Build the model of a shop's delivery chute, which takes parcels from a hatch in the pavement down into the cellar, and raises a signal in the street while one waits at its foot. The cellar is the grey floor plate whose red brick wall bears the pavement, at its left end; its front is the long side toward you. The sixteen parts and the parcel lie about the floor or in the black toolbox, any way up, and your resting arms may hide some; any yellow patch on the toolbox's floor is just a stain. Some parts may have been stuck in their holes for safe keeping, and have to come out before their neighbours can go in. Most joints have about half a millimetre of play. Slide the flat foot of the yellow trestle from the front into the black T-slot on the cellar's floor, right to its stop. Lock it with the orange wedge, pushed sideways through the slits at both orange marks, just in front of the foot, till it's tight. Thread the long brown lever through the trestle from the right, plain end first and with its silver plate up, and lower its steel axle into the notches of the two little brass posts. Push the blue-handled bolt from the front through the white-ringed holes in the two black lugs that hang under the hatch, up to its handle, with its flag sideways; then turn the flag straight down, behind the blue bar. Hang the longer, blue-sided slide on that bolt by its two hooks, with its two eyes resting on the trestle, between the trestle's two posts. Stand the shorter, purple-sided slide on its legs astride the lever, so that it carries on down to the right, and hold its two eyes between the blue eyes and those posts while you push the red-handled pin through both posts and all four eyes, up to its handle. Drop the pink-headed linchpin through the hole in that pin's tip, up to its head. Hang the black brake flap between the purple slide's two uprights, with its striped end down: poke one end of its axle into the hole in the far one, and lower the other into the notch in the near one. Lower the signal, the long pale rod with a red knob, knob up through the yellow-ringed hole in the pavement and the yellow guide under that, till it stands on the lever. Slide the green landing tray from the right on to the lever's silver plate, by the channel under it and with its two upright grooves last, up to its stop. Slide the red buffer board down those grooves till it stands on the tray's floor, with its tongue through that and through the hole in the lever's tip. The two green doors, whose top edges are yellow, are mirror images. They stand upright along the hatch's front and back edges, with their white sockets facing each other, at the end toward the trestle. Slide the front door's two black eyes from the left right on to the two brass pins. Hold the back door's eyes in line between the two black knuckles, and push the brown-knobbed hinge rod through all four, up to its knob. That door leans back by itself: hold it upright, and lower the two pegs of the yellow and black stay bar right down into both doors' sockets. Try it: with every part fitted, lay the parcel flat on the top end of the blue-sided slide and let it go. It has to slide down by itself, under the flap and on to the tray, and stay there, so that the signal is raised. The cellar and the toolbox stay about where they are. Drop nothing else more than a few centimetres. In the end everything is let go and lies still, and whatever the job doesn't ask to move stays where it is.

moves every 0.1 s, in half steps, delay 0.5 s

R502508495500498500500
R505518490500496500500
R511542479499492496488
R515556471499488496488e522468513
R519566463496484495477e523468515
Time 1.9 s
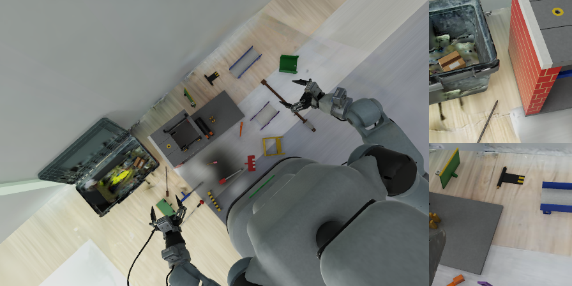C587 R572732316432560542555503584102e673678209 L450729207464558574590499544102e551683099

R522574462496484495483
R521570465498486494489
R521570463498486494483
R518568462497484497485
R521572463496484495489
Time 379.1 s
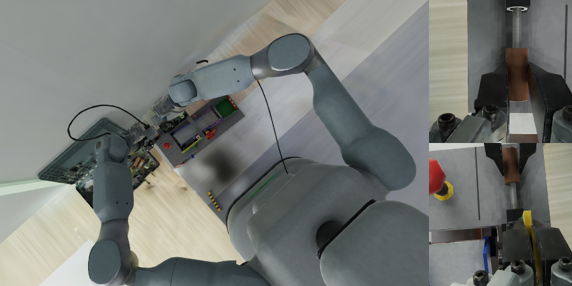C587 R445752279461587469438500579004e554645314 L437763271528594522561500421013e438652177

L514498510
L512498509
L511498507
L509498507
L508498505
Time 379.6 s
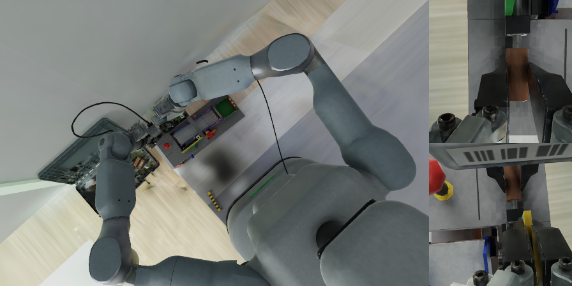C587 R445752279461587469438500579004e554645314 L440763273528594522561500421012e438652178

L506498504
L506498504
L506498504
L505498502
L505498502
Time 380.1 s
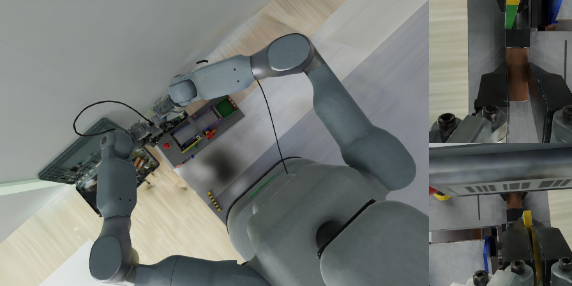C587 R445752279461587469438500579004e554645314 L441763274528594522561500421012e438652179

L506498504
L506498504
L505498502
L506498504
L506498504
L505498502
L505498502
L506498504501502497514
L506498504499502498512
L503500503499500498510
L484510491
L481510488498496505500
L481512488498496505500
L481512488
L481510488
L481510488
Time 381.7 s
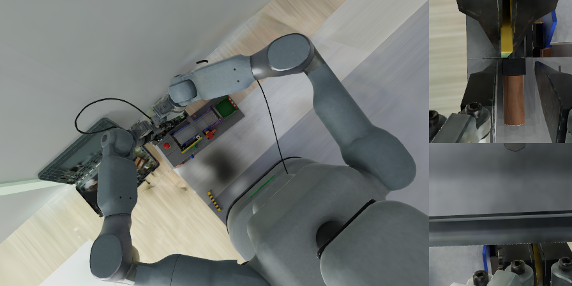C587 R445752279461587470438500579004e554645314 L445761277531592523560500420023e438653180

L481512490
L481512490
L481510490
L481510490
L481512490
L481512490
L481510490
L481510490
L481512490
L481512490
L481510490
L476510485
L470508481
L455502469
L442496463
L436490459497498503500
L443488461497498503500
L449490465496496506500
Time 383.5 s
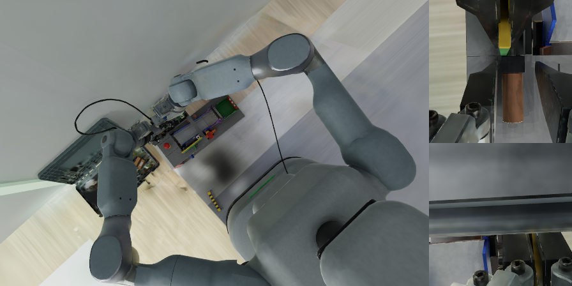C587 R445752279461587469438500579004e554645314 L444761276531592523560500420024e438652178

L460496472496496506500
R498502501497500499496 L466498476498498505500
R498502501494500496496 L468500475
R497502503494500496496 L470502475497496503500
L474504480495496504500e500506489
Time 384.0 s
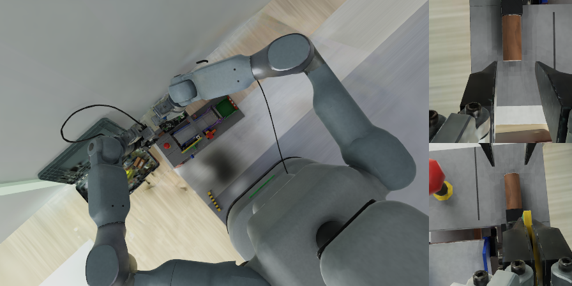C587 R445752279461587469438500579004e554645314 L435757269531592523560500420024e437650174

R497502503491500493496 L477506483497496503500
R494502506483500487496 L481508490
R493504509479502484496 L482512485
R493504509480502486496 L483510489
R494504506486502490496 L483510489
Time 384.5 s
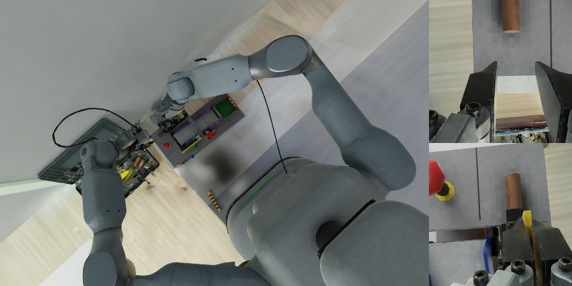C587 R445752280463587466438504579004e552646312 L432754267531592522559500420024e437649172

R496504506491502493496 L483510489497498503500
R497502503 L483510489497498503500
Re502512499 L485512488495498504500
Re505510502 L485512488495496504500
L483512487497496503500
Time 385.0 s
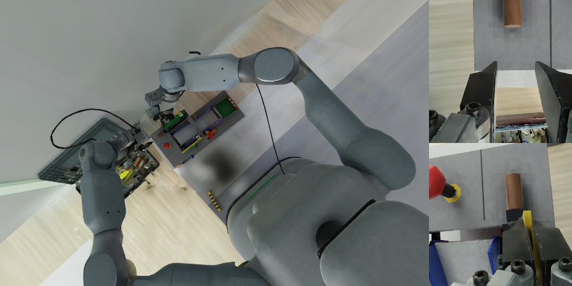C587 R444753281473584453440523576004e546650308 L431754267531592523560500420024e437650171

L483510487
L483510487
L483510489498498505500
L483510489498498505500
L483510489497496503500
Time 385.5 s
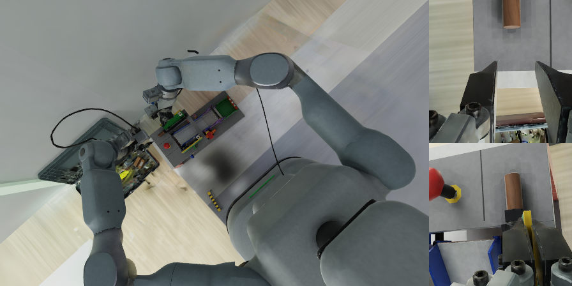C587 R444753281474584452440525576004e544652306 L431754267531592523560500420024e437650172

L483510487497496503500
L481510488497496503500
L483512487495496504500
L483512487497498503500
L483510489
L483510487497496503500
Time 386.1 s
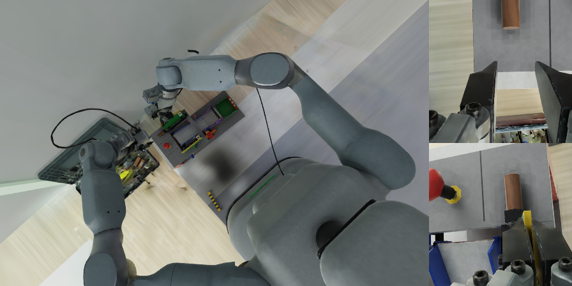C587 R444753281474584452440525576004e544652306 L432754267531592523559500420024e437650171

L483512487495496504500
R500502500500500500522 L485512488495496504500
R500502500500500500522 L485510488497498503500
R501500497500500500518 L483510487
R501500496500500500506 L483510487498498505500
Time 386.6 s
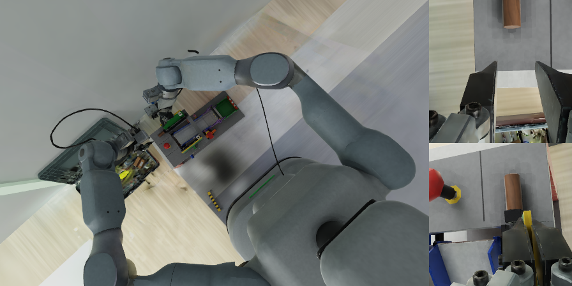C587 R444753281474584452440525576004e544652306 L431754267531592523559500420024e437650171

R502500493 L483512487496496506500
R502498493 L483512487497496503500
R502498493 L483510489
R502498495 L483510487497496503500
R502498493 L483512487495496504500
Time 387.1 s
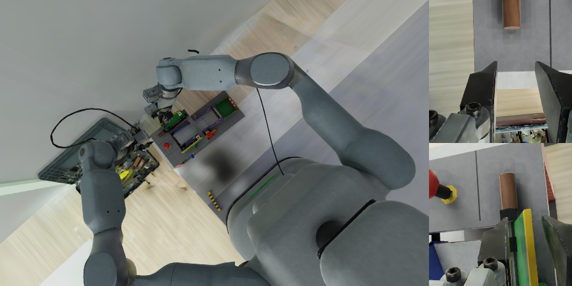C587 R443753282474584453441524577024e544652306 L431754267531592523559500419024e437650171

R502498493 L483510487497496503500
R500498494 L483510489
R500498494 L485510488
R501498496 L485510488
R500498494 L483512489
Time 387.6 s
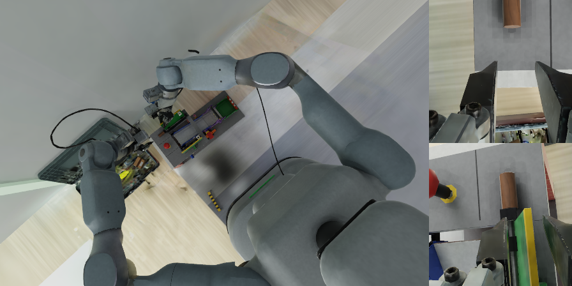C587 R443753282474584453441524577025e545652306 L431754267531592523560500420024e437650171

R500498494 L483512489497498503500
R502498493 L483510489497498503500
R501498491 L485510488495498504500
R501498491 L485512488495496504500
R502498493 L483510489498496505500
R502498493 L483510487
R502498493 L483510487
R502498493 L481510488
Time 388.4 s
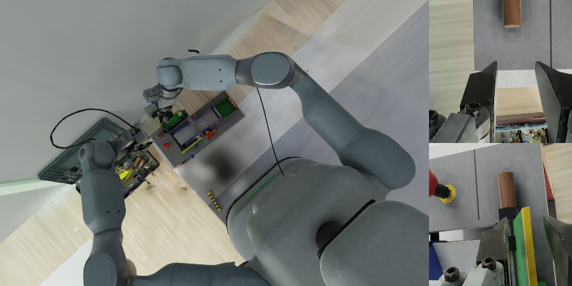C587 R443753282473584453441524577025e545652306 L431754267531592523559500420024e437650171

R502498493 L481510490
R500498494 L481510490
R501498496 L481510490
L483510489
L483510489
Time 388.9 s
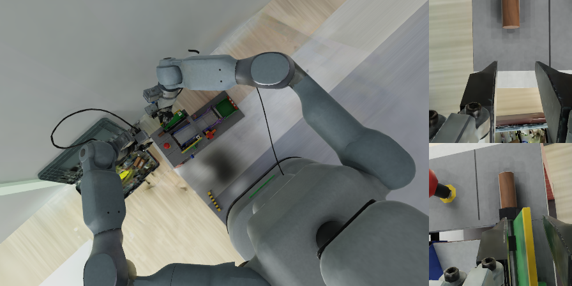C587 R443753282474584453441525577025e545652306 L432754267531592523560500420024e437649171

L488508490
L488508490
R501492504 L492508484498496501500
R503486509 L496508478498492501500
R509468520 L508510463502484499500
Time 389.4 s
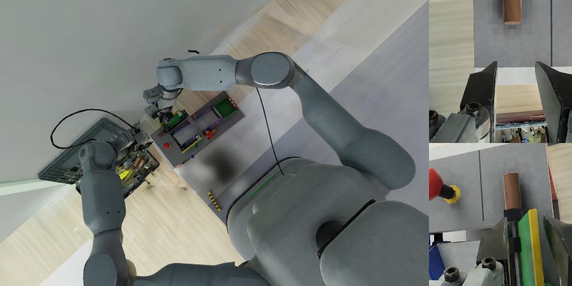C587 R444753281474584452441525577025e545652306 L431754266530593523560500420024e437649170

R514456527 L521510452504478499500
R511456526 L533512437505474496505
R509462518 L543510436506474494505
R507476508 L533510444502480495500
R503488503 L533510445503478497505e524506419
L535506443508474497500e532504406
